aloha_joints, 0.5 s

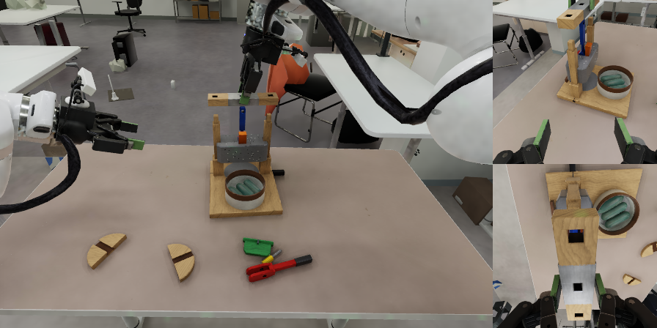R joints 40 26 -14 -67 20 98 112, 589 -6 276, -4 25 -97, -99 -10 1, 41. L joints -67 -52 58 -158 -33 167 91, 472 239 220, 42 -80 -44, -89 -46 0, 81. Camera -78 -1 563, 79 -2 -61, -1 -100 3
[-1.171, -0.915, 1.014, -2.752, -0.573, 2.907, 1.585, 1.00, 0.700, 0.448, -0.250, -1.176, 0.349, 1.706, 1.955, 0.50]

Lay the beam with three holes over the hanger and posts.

[-1.171, -0.915, 1.014, -2.752, -0.573, 2.907, 1.585, 1.00, 0.707, 0.430, -0.250, -1.227, 0.350, 1.750, 1.945, 0.00]
